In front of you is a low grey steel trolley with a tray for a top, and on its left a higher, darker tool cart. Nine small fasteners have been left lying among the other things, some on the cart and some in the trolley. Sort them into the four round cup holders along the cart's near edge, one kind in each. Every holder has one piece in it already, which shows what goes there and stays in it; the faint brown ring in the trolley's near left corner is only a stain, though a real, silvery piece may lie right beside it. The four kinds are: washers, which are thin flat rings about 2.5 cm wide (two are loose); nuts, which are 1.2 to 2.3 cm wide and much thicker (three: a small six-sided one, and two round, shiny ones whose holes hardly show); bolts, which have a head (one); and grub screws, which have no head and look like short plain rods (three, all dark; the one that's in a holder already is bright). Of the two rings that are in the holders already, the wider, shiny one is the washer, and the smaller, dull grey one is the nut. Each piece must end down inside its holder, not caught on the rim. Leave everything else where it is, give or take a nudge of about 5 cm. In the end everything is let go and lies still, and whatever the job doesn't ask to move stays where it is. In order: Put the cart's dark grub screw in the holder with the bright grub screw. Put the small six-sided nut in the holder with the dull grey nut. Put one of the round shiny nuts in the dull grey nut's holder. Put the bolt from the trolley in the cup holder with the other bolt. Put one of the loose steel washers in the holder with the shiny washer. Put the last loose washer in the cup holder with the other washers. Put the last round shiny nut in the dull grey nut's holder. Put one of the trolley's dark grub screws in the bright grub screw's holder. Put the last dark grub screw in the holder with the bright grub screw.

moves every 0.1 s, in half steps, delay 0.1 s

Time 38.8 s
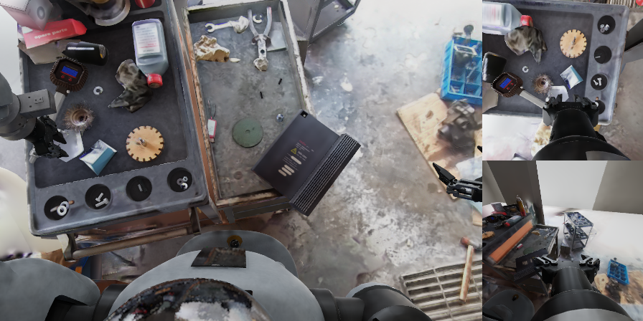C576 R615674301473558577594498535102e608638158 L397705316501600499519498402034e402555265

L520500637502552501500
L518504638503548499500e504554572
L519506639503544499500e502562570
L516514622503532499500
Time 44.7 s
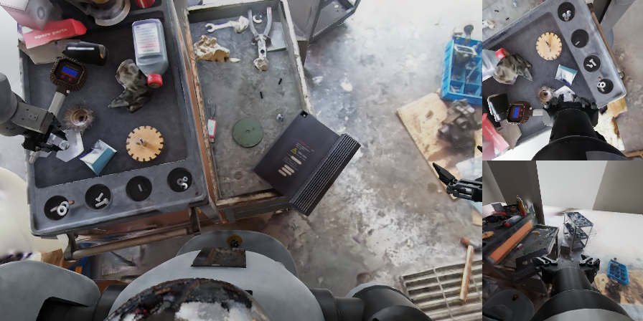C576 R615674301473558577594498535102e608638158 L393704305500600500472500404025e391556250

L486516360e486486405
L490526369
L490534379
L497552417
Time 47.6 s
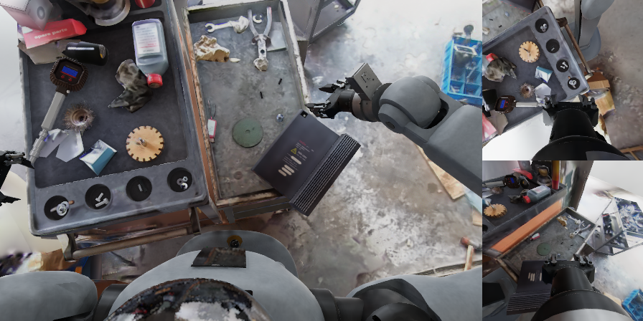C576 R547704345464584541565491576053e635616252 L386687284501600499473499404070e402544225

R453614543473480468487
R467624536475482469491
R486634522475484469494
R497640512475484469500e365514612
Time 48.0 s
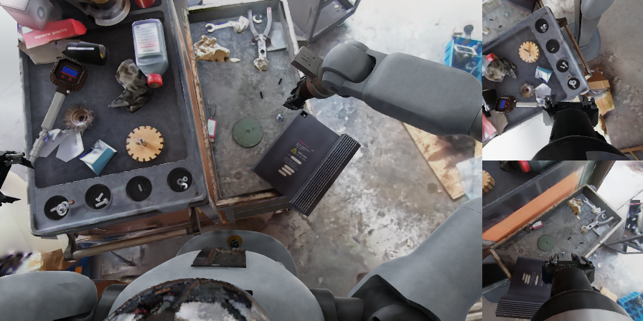C576 R536730352479596517550495587038e610610288 L386687284501600499473499404070e402544225

R506628506480488475500e378524588
R509614508484492480500
R511584505492496487500
R504558505497498493500
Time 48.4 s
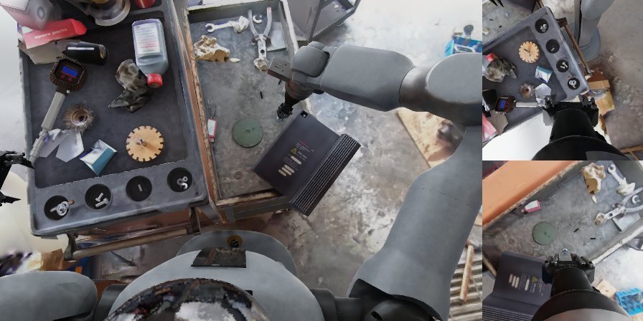C576 R537750353491599505544499590038e592614302 L386687284501600499473499404070e402544225

R503528502e470500514
R502510501e477488509
R506498506
R503498507
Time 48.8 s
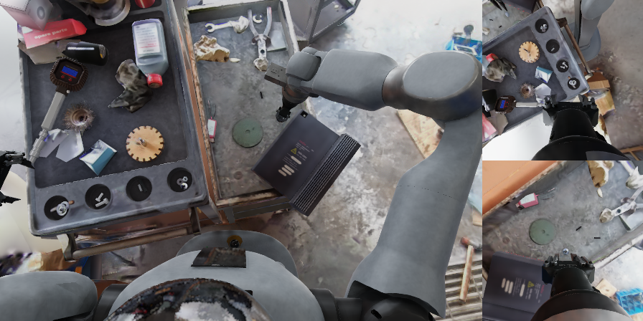C576 R537756352493600504543500590038e586616305 L386687284501600499473499404070e402544225

hold
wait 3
R496516502
R493532503
R494538498
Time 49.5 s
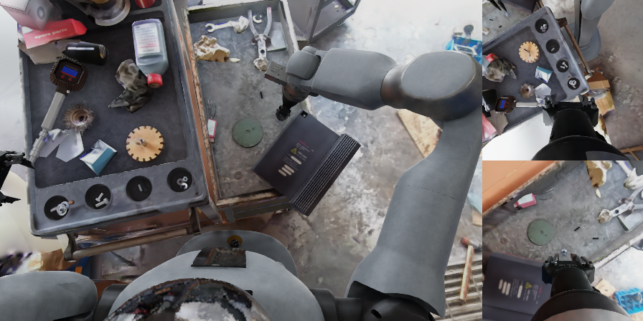C576 R537757354493600504543499590038e585617305 L386687284501600499473499404070e402544225

R497536498e462502514
R500524500e460490514
R507514500
R505504503500500500474
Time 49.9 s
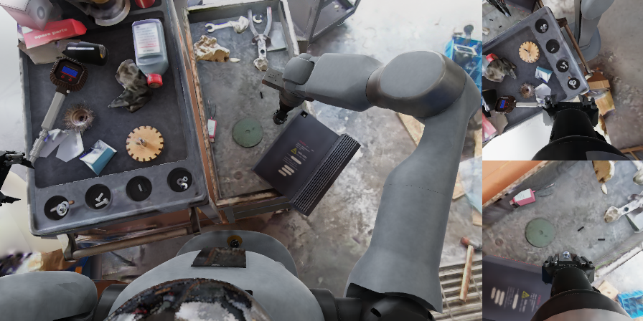C576 R536763353493600504543500590038e579619307 L386687284501600499473499404070e402544225

R502502501500500500474
R501502498500500500482e480488506
R502502497500500500490e477484506
R502496497500500500490
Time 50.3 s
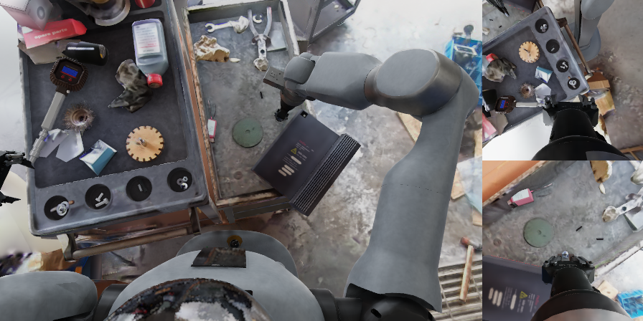C576 R536763354492600504543499590023e578617308 L386687284501600499473499404070e402544225

R501492496498500499490
R499466497
R497444501
R497458501
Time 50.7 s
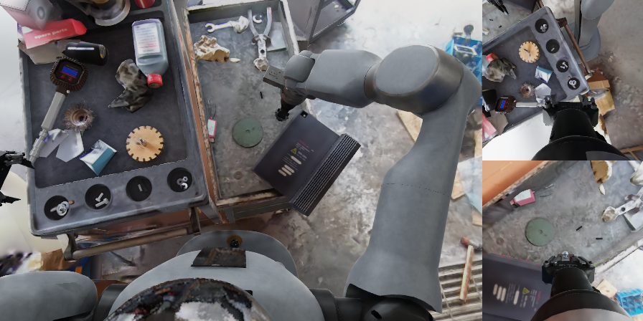C576 R536758354493600504543499590023e577614308 L386687284501600499473499404070e402544225

R499484497
R500500493
R501500496
hold
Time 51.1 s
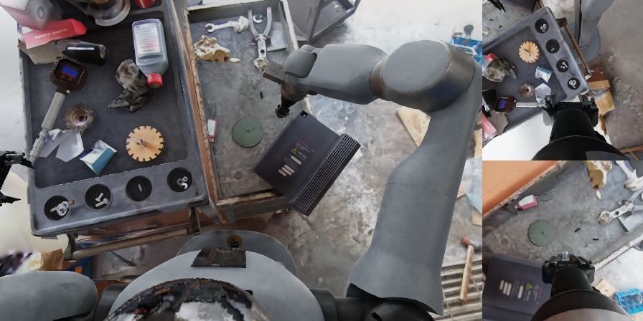C576 R536756354493600504543499590023e578611307 L386687284501600499473499404070e402544225

hold
hold
hold
hold
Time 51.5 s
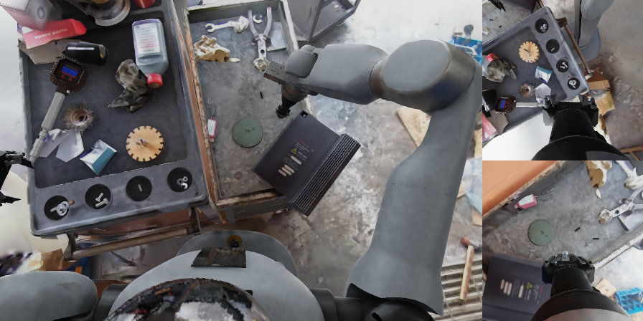C576 R536756354493600504543500590023e578610307 L386687284501600499473499404070e402544225

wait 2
R500476500
R500452500501500503490
R494410498504498505490
R491386492503498507490
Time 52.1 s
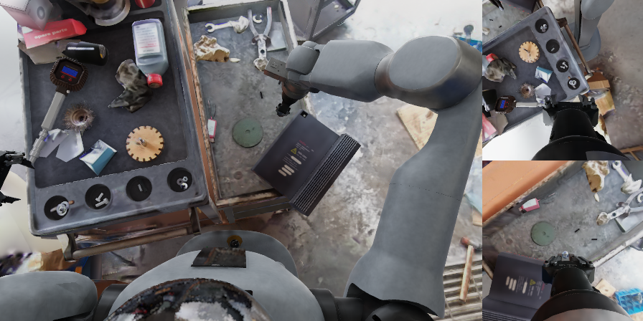C576 R536749353492600504543500590023e579605306 L386687284501600499473499404070e402544225

R474370481503496509490e515394459
R467372474503496509490e508392455
R455382456505494508490
R442392446503494509490
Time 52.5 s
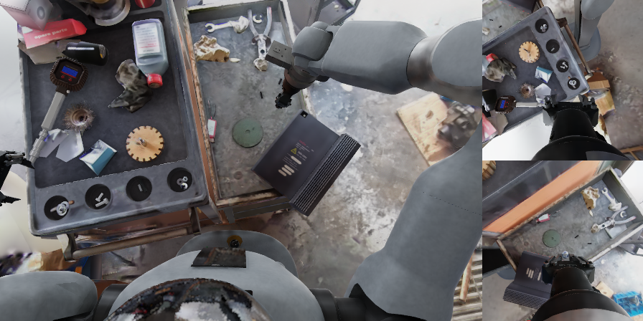C576 R530725349486599506541500591023e582586298 L386687284501600499473499404070e402544225

R423412431504492512490
R412428426507492512490e483432460
R405452412504492512490e468442472
R404466409503490509490
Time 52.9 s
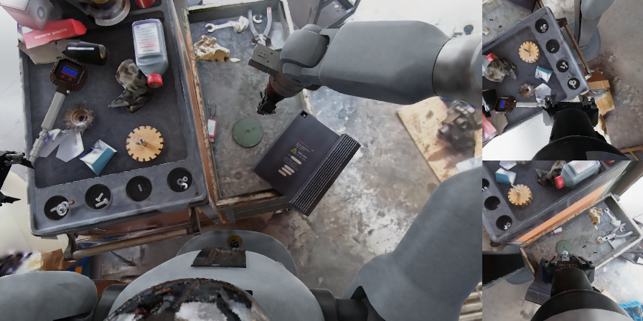C576 R514708336477597509537500593023e583573290 L386687284501600499473499404070e402544225

R401486407503492509490
R395494405504490512490
R397500402502490511490
R398504403502492511490
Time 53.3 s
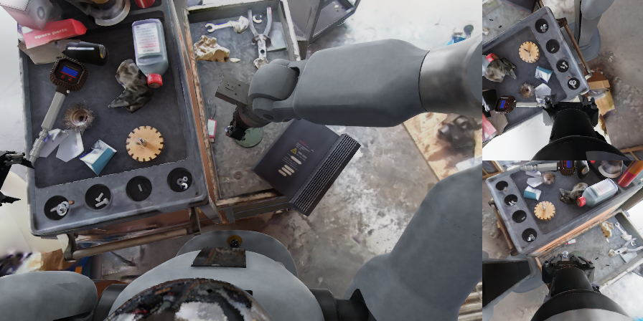C576 R494705319469594511533499594023e577569290 L386687284501600499473499404070e402544225

R396510404503492509490e464534536
R397514402502492508490e462552547
R402520405499492509490
R408524414500494507490
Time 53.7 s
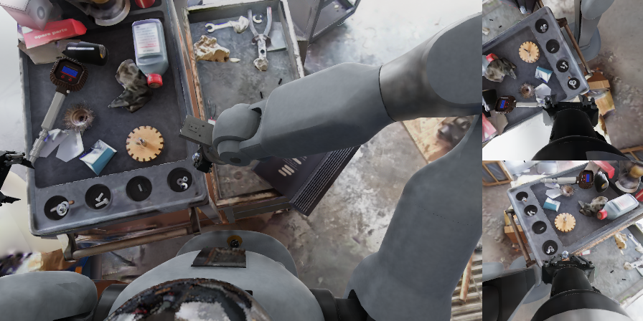C576 R474707302463592513530499596023e569576296 L386687284501600499473499404070e402544225

R440542442e467584550
R465556463e495606552
R485556483
R492546495
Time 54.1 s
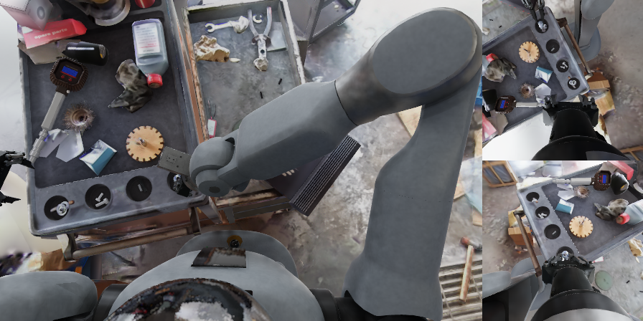C576 R464715292461591512527499596023e562590305 L386687284501600499473499404070e402544225

R498528503499500502514e524562518
R501512503499500502509e536560514
R498500503499502502506
R496498502
